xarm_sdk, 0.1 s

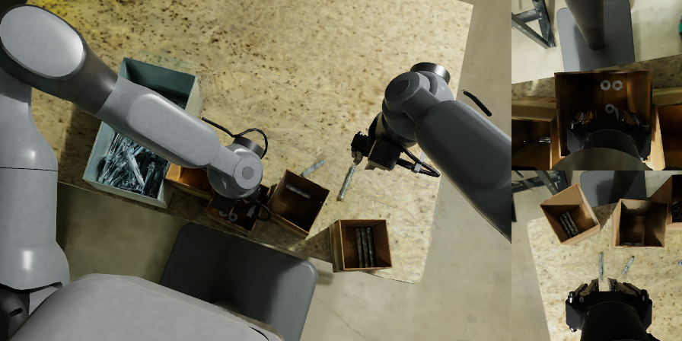R 450 -205 148, -1 0 -100, 9 100 0, 21. L 323 29 15, 1 0 -100, 12 99 0, 41. Camera 138 -72 1000, 25 9 -96, 33 -95 0
right.set_servo_cartesian([449.7, -205.4, 148.1, 179.9, -0.4, 174.7])
right.set_gripper_position(201)
left.set_servo_cartesian([322.5, 28.7, 15.2, -179.9, 0.4, 173.1])
left.set_gripper_position(389)

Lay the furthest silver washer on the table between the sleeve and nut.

right.set_servo_cartesian([449.7, -205.4, 148.2, 179.9, -0.4, 174.7])
right.set_gripper_position(203)
left.set_servo_cartesian([322.6, 30.1, 12.6, -179.8, 0.4, 173.2])
left.set_gripper_position(352)
